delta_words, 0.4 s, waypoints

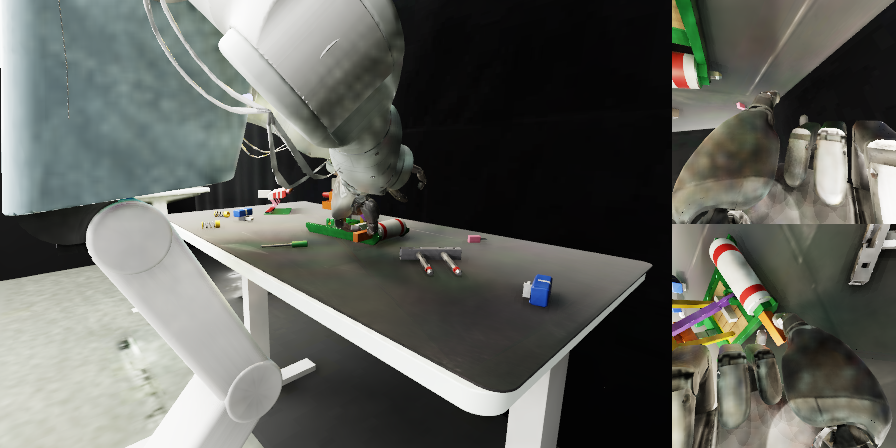R 62 161 757, 43 69 58, 75 8 -66, 23, tips -36 -80 201, -32 -106 199, -18 -75 101, 2 -78 93, 20 -85 82. L 207 99 972, 48 86 18, 73 -50 45, 51, tips -52 71 198, -51 132 199, -21 77 100, 0 79 94, 18 86 83. Camera 200, 0 19 98, 100 0 0

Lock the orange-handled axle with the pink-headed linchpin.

R left 6 up 9 near 10 tipaway 0 open 2i500501500r500500500 L right 0 tipaway 0 open 2t500500500i500499500
